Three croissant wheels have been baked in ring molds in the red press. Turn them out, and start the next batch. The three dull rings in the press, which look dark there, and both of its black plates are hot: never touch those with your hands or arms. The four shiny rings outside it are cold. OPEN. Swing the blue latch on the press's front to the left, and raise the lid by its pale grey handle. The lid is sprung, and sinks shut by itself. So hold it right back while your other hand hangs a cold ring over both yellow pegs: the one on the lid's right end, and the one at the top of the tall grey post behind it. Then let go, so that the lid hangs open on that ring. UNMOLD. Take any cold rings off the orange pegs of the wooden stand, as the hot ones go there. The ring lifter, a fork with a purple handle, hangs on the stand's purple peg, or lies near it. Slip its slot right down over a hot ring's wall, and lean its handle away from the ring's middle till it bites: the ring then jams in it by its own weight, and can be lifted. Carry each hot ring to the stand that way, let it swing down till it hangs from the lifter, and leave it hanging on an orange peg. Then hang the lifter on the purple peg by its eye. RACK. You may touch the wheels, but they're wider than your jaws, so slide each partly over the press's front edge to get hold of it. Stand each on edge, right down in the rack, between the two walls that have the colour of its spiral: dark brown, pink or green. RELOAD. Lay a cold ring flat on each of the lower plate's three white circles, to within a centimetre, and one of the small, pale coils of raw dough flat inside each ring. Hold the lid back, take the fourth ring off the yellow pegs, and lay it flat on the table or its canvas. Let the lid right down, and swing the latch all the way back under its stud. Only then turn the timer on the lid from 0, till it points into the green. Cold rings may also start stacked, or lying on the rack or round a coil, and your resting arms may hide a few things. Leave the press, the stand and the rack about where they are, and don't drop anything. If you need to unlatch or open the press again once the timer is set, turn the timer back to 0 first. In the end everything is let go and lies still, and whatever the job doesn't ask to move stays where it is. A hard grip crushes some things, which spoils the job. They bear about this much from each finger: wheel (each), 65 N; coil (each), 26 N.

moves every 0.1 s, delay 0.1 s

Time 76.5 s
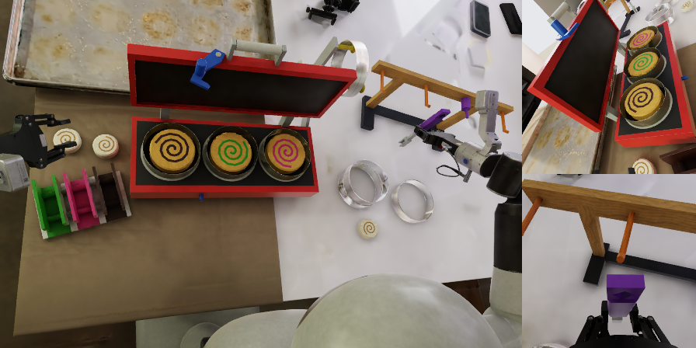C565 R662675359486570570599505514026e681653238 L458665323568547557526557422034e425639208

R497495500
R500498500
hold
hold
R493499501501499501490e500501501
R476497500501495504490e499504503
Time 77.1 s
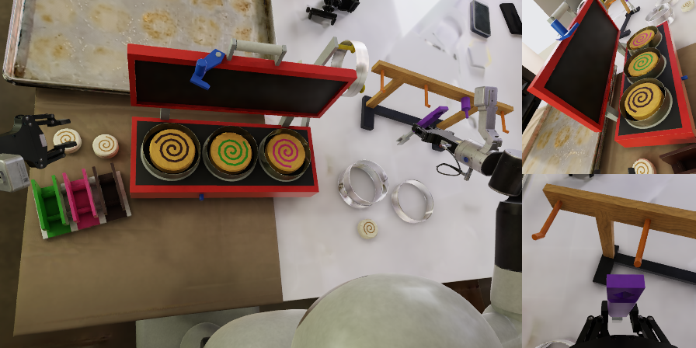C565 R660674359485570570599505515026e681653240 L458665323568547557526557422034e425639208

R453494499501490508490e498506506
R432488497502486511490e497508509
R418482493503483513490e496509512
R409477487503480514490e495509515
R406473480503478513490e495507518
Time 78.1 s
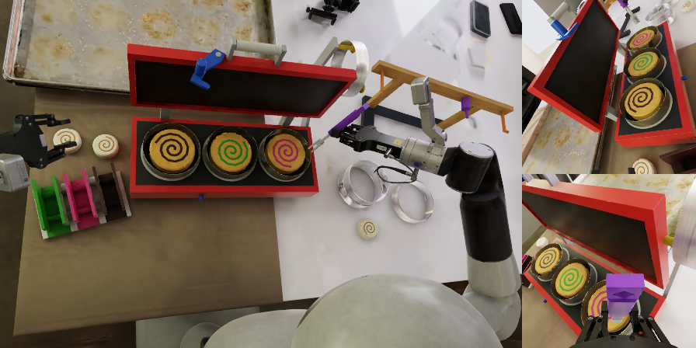C565 R586657337426552542564537568026e677658252 L458665323568547557526557422034e425639208

R489494493501496501490e499500503
R497497498
hold
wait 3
R496501501e499501502
R486504504501498501490e494507511
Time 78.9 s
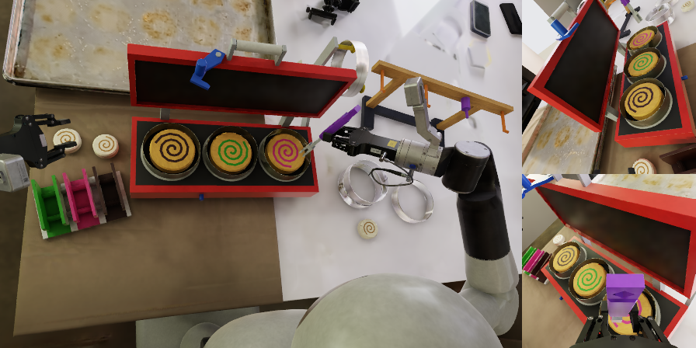C565 R582656336424551539561536571026e673659258 L458665323568547557526557422034e425639208

R470506506502494501490e487513523
R452506506503490501490e479515536
R435504504506487499490e471512546
R423504498508484496490e463506551
R416502491509482494490e458497553
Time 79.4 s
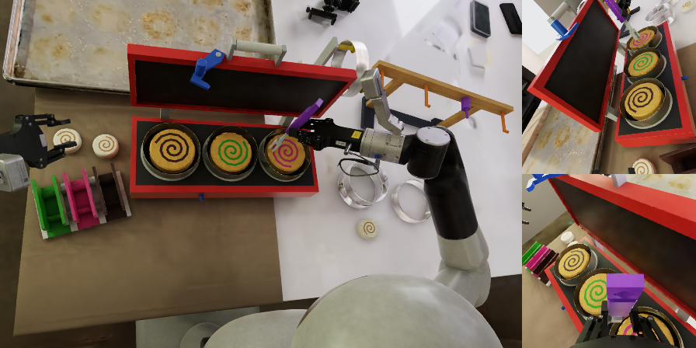C565 R558660338420551530549529583026e663662271 L458665323568547557526557422034e425639208

R415501484511482491490e455488550
R422501480513483489490e455482544
R434502480513485490490e459479535
R451503482511488491490e468481524
R471502489507493494490e480487514
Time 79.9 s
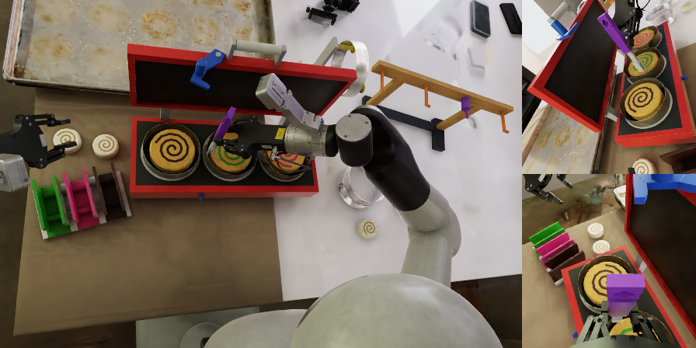C565 R523663328423560520527503596026e644657290 L458665323568547557526557422034e425639208

R488499495503497498490e492494505
hold
hold
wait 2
R501503499
R501505499
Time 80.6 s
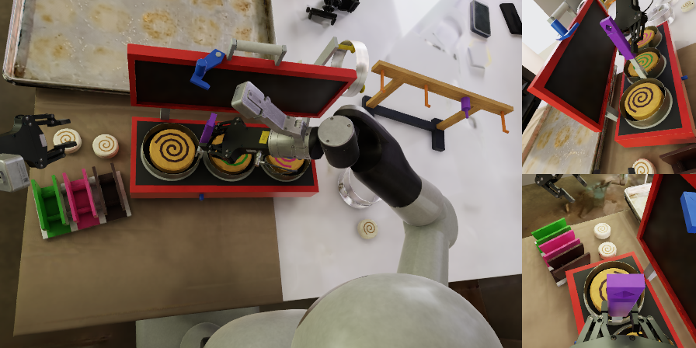C565 R520663326423561519524500597026e640653293 L458665323568547557526557422034e425639208

R501508499e508488498
R501508500e509483498
R504506503
R502505501
R501507500
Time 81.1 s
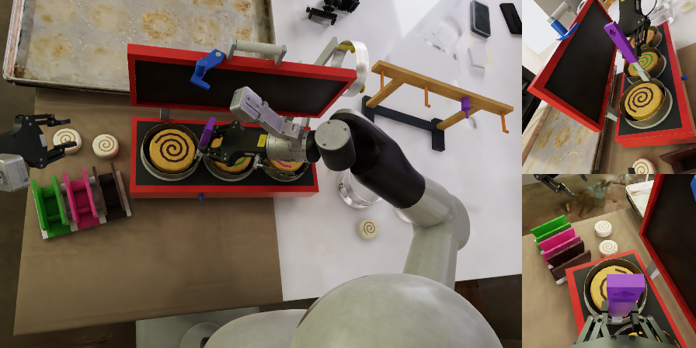C565 R520666326423561519524500597026e643650292 L458665323568547557526557422034e425639208

R502510501e506489498
R502511500e507486498
R503509502
R501508501
R501508501
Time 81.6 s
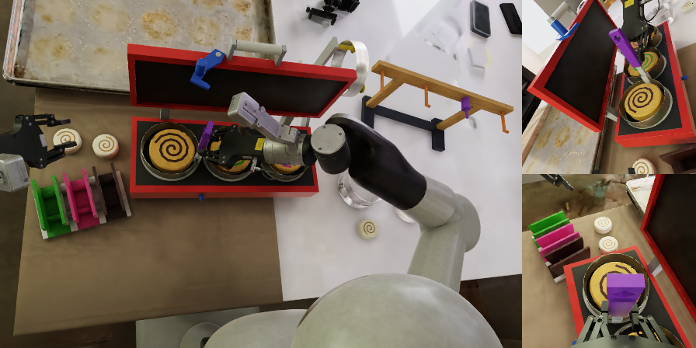C565 R520670326423561519524500597026e645648291 L458665323568547557526557422034e425639208

R502506500
R503504499500500502490e508496495
R504502499501500505490e513499492
R507502499502500506490
R507503499502500507490
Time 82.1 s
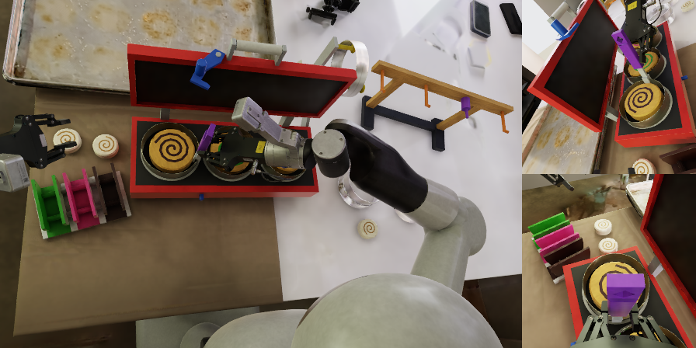C565 R521671326418554520524499597026e649649288 L458665323568547557526557422034e425639208

R507504499501500506490
R507504498501500506490
R506503498501500507490
R506504499501501506490
R506504499501501505490
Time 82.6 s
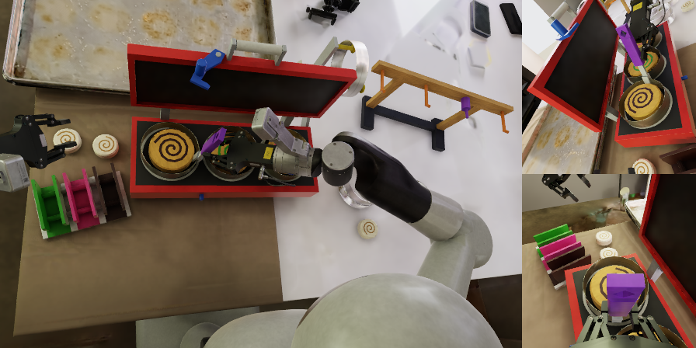C565 R523672325412543522524499597026e655652284 L458665323568547557526557422034e425639208

R505502499500500504490
R504501499500500503490
R502496500
R501491500499500499490
R500486501
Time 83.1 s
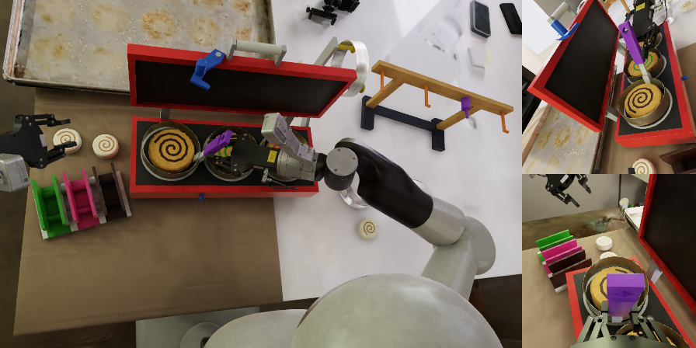C565 R524671325411541521524501597026e656653282 L458665323568547557526557422034e425639208

R498483501500500498490
R498484500
R498485501
R499487501500501498490
R498486501
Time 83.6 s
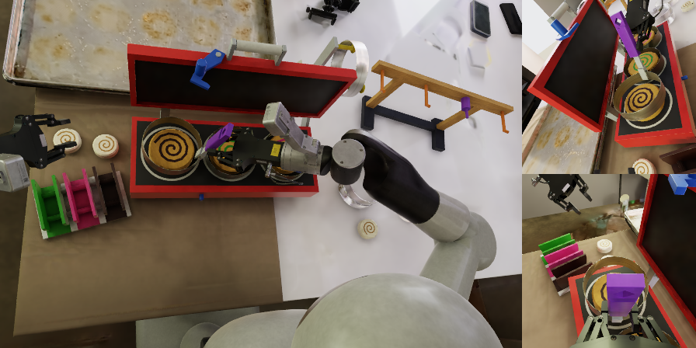C565 R524664325413545521524501597026e655650284 L458665323568547557526557422034e425639208

R497482501500500498490
R498485501
R499490501
R500497500
hold
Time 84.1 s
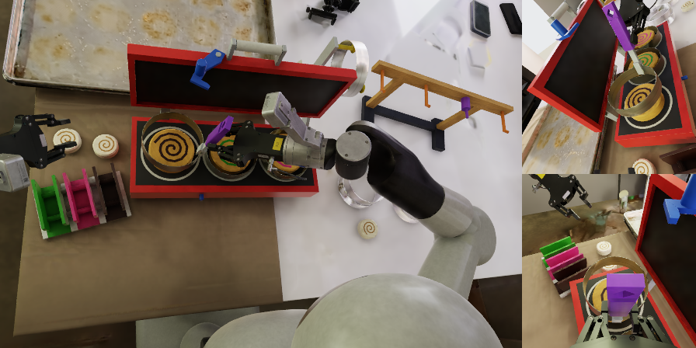C565 R523659325414546521524500597026e655647285 L458665323568547557526557422034e425639208

hold
R503496501503499500490e503498498
R511487500509498503490e514497489
R522476496517496506490e527496476
R531473488524493505490e535494465
R535476476527490502490e537493457
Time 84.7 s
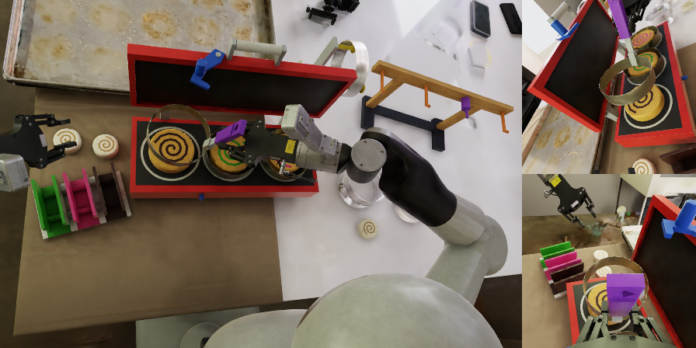C565 R532649321408533523515473595026e663645275 L458665323568547557526557422034e425639208

R535486465527488499490e535494453
R532497461525487496490e529495453
R526505466520489494490e521496461
R517505479512494495490e512497474
R507503492504498498490e505498489
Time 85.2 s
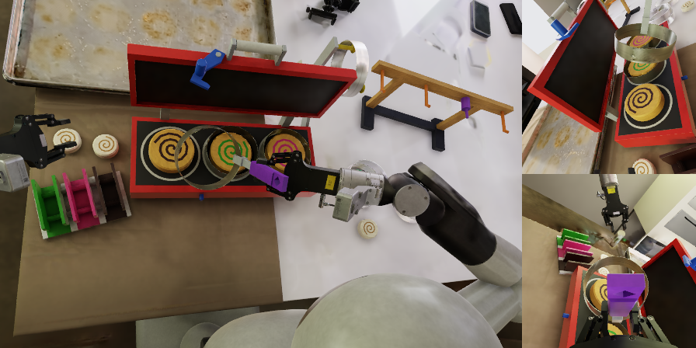C565 R544648306406530517496442581026e675643260 L458665323568547557526557422034e425639208

R502501498
hold
hold
hold
R504497502503501499490e502499496
R516492508509501498490e505497487
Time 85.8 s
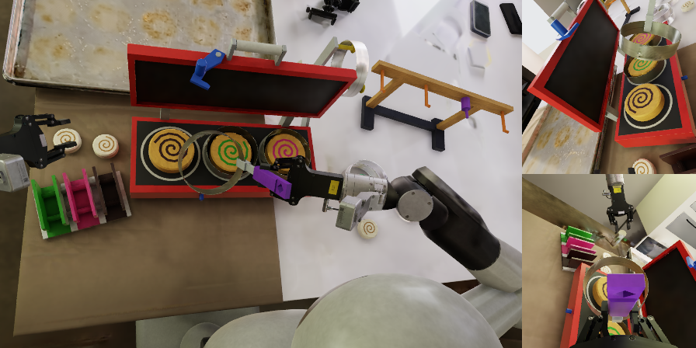C565 R545648306406531517495441580026e677643255 L458665323568547557526557422034e425639208

R531486514516501496490e509495474
R548483520522502493490e512495462
R563484521527503489490e512497452
R577488521529506484490e509501445
R588493517528508479490e505506441
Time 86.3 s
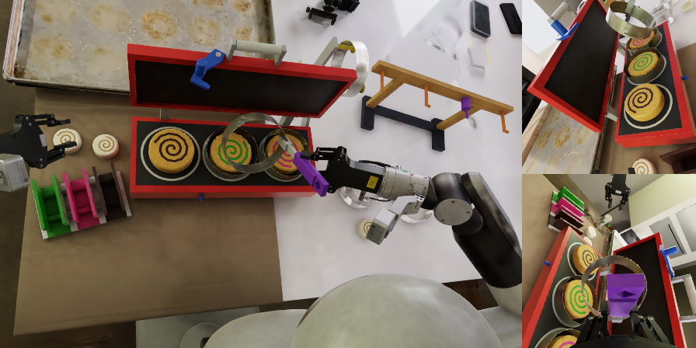C565 R575643315414538535480412544026e681642236 L458665323568547557526557422034e425639208

R597501513524510475490e501509441
R601507508520512474490e496513445
R598509502515513475490e492516451
R588510497510512478490e491516460
R569508494506510484490e491514470
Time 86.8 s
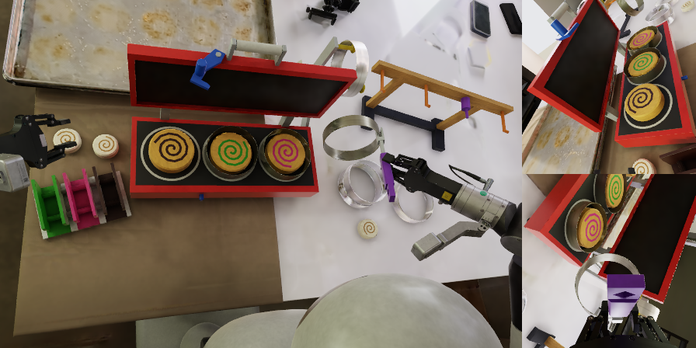C565 R619648319442554561448418524026e681647214 L458665323568547557526557422034e425639208

R542505495503507491490e494510482
R516501498502503497490e497504492
R503499500
hold
hold
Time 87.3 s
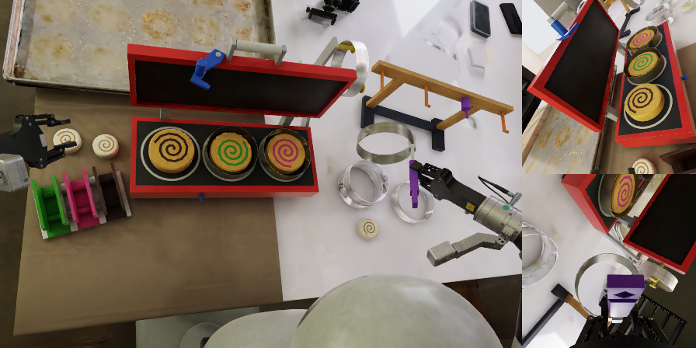C565 R630649318450556566443422524026e680650208 L458665323568547557526557422034e425639208

hold
R502500504e501498501
R506502515502501500490e502493505
R510505530504502499490e504487511
R511511539504501498490e506483517
R510517543504500497490e506482522
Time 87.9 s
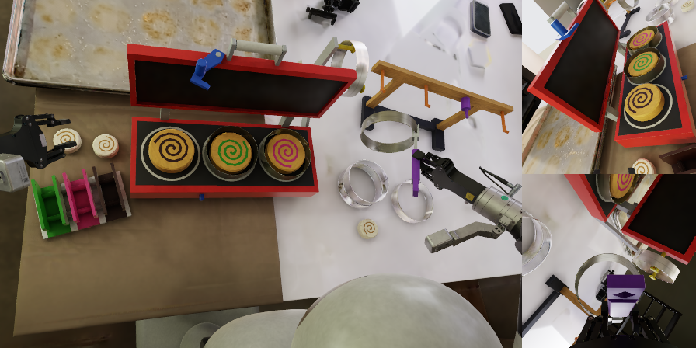C565 R634651331453552572442421519026e681645213 L458665323568547557526557422034e425639208

R509523543505498496490e506484524
R506528538504496496490e505487524
R502532530502496497490e504491523
R500529521501496497490e502494518
R499520512500497498490e501497512
